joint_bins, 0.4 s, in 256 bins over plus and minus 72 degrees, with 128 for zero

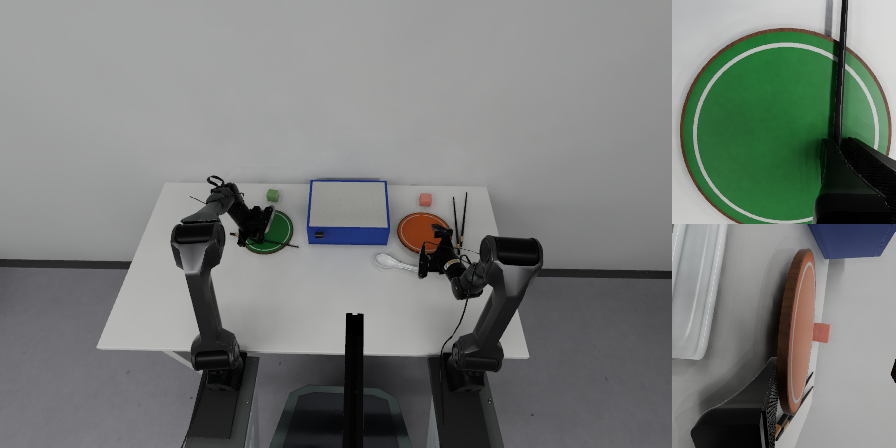R joints -5 109 -18 -14 -62 -90, 366 -279 60, 90 15 -41, 40 7 91, 93. L joints 7 123 -85 -17 61 116, 395 275 20, -7 -25 -97, -98 22 1, 15. Camera -194 15 988, 55 1 -83, 1 -100 -1

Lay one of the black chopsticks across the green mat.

128 126 127 128 136 129 255 128 127 127 128 129 128 36
